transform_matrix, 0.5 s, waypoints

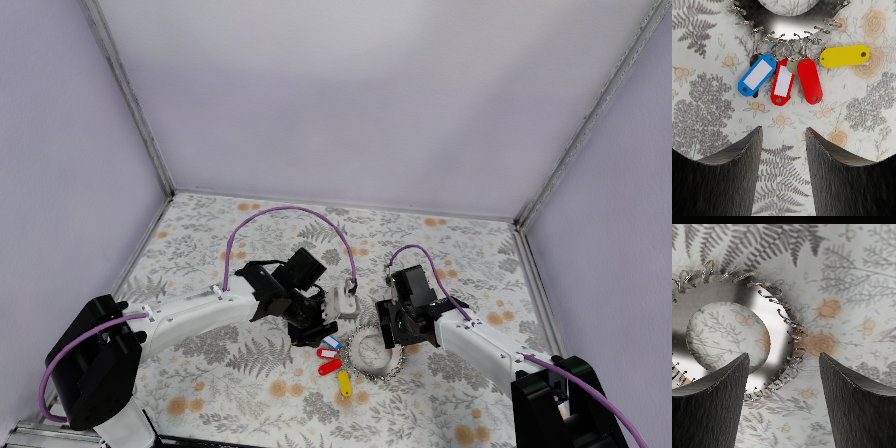R 293 -174 58, 42 13 -90, 31 -95 0, 60. L 253 15 101, 8 -56 -83, -98 -20 4, 35. Camera -87 -32 847, 67 4 -74, 9 -100 3
right matrix: 0.851 0.309 0.424 0.293 0.279 -0.951 0.135 -0.174 0.445 0.003 -0.896 0.058; gripper: 0.060
left matrix: 0.186 -0.980 0.076 0.253 -0.807 -0.196 -0.557 0.015 0.561 0.042 -0.827 0.101; gripper: 0.035

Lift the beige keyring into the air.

right matrix: 0.852 0.311 0.422 0.292 0.280 -0.950 0.136 -0.175 0.443 0.003 -0.896 0.053
left matrix: 0.008 -1.000 -0.012 0.256 -0.913 -0.003 -0.407 -0.002 0.407 0.014 -0.913 0.051; gripper: 0.034
